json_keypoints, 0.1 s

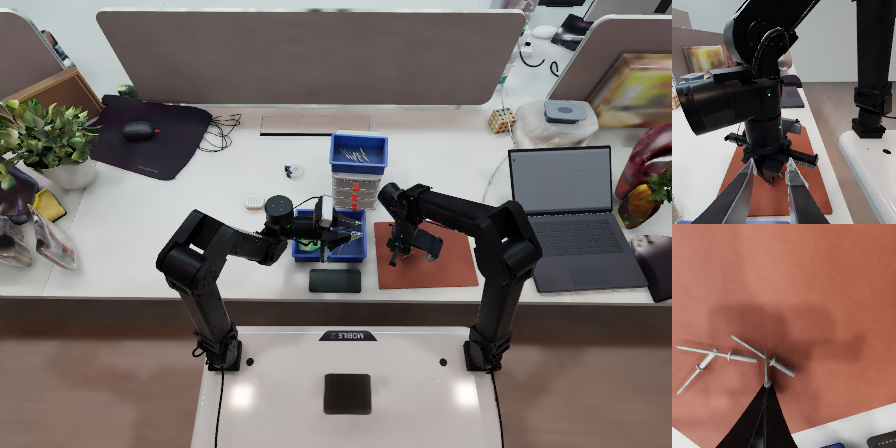R 281 -131 17, -2 -1 -100, -91 42 1, 2. L 259 -6 173, -1 -100 -1, -100 1 2, 21. Camera -155 44 937, 49 0 -87, 0 -100 0
{"right": {"points": [283.4, -128.7, 137.4, 290.8, -135.1, 17.3, 270.9, -125.9, 17.6]}, "left": {"points": [260.0, 114.0, 173.7, 238.4, -5.8, 173.2, 279.7, -6.1, 172.5]}}

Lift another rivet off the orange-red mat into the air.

{"right": {"points": [278.1, -137.0, 167.9, 286.6, -134.4, 47.8, 267.5, -128.7, 48.2]}, "left": {"points": [259.9, 114.0, 173.6, 237.8, -5.8, 173.1, 280.0, -6.1, 172.5]}}
